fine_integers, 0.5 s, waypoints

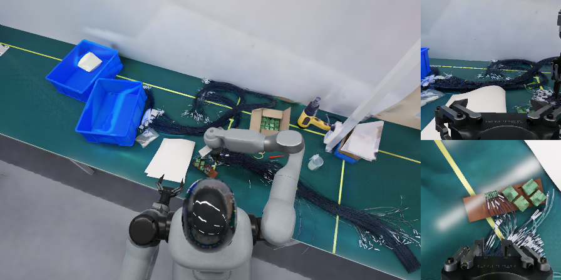R 426 -13 78, 1 -3 -100, 78 62 -1, 28. L 306 208 168, 95 -18 -24, -18 -98 1, 102. Camera -119 -12 1398, 46 2 -89, 3 -100 -1
42574,-1323,7831,13580,28089,-369,2760,30557,20821,16845,23776,-2060,18569,10180

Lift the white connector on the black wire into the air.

42076,-8125,7027,21295,22895,-154,2764,30557,20821,16845,23776,-2060,18569,10180
